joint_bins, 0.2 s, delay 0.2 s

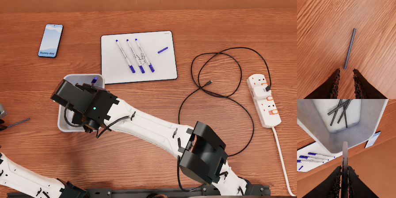R joints 64 125 112 -45 27 -110, 320 201 169, 63 22 -75, 13 92 38, 8. L joints 58 128 96 -70 22 116, 253 530 40, 22 -36 -90, -83 -55 2, 19. Camera 7 24 905, 35 -1 -93, -3 -100 0

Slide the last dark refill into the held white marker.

128 128 128 128 128 128 5 128 128 124 132 128 128 53
